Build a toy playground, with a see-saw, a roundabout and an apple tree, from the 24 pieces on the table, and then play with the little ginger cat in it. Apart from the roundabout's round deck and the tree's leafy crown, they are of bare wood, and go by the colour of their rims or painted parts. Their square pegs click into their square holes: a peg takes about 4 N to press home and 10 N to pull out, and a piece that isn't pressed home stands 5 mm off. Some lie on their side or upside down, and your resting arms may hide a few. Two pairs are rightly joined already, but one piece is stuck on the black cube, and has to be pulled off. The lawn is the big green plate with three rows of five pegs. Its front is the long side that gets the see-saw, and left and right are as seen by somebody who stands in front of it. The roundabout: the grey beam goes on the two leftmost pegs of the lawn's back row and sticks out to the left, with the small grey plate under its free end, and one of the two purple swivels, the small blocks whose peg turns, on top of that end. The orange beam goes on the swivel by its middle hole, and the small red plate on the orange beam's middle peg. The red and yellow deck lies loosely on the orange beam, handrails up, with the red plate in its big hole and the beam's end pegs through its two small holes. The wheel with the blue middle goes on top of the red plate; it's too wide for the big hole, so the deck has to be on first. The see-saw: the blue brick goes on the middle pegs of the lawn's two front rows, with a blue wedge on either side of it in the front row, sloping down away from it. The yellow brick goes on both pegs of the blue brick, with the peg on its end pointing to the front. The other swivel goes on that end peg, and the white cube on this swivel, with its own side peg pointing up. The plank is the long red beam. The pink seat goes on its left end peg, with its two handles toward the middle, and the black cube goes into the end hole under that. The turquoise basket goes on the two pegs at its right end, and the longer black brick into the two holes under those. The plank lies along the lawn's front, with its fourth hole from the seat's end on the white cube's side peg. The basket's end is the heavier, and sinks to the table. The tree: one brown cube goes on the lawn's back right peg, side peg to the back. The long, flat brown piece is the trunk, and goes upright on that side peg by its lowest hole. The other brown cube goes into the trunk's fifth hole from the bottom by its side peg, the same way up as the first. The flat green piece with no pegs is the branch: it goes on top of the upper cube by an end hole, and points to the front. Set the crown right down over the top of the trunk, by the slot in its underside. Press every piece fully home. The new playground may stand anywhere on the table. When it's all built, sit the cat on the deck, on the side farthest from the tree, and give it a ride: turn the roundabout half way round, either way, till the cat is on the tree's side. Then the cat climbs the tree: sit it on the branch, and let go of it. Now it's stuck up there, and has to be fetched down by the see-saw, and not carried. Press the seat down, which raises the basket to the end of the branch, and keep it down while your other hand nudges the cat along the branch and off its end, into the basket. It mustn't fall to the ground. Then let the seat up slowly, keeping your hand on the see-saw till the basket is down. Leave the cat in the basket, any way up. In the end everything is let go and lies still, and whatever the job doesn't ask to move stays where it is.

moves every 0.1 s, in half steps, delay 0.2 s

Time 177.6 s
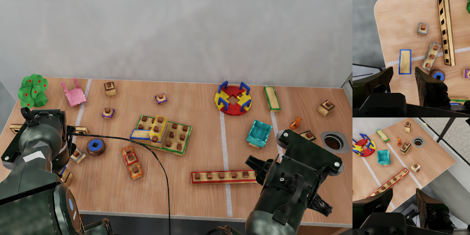C555 R562642310529589535578500438052 L430660325475597505522501597052

L496524504
L496518504
L496518502
L496520502
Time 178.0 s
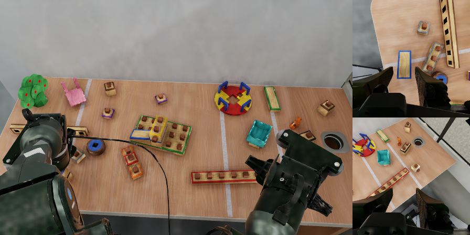C555 R562642310529589535578500438052 L430663325475597505523501597052

L496518502
L498514502
L500508502
L500506502500500500460
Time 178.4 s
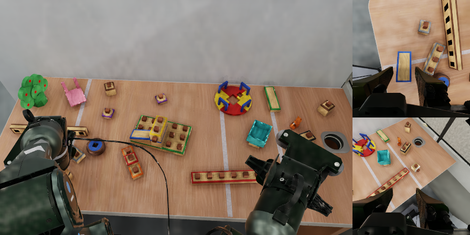C555 R562642310529589535578500438052 L429665325474597505523500597052

L500506500500500498460
L500506502500500498461
L500506502498502500470
L502506500498500500470
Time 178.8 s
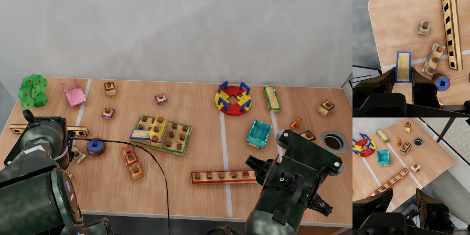C555 R562642310529589535578500438052 L429665325474596506522500597031

L502506500498500498470
L500506500
L500506500
L502504500
L500504502
L500504500
L502504500
L502504500
L502504500
L502504500
L502506500
L502506500
L502504500
L502504500
R489498517502498508500 L502486502
R476498533503494516500 L502466504
R459494554505492528500 L510458507500500494490
R450490569506492536500 L517456509501500490490
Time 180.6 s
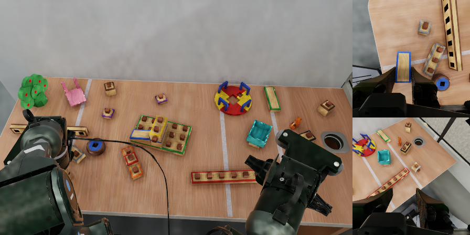C555 R561643311525590536579502439052 L428664326474596506523500597031

R459490556506494530500 L518466509503500490490
R457490556506496530500 L529470515505500484490
R451488559504494532500 L537470522505500478490
R455488554504494530500 L535472522505500480490
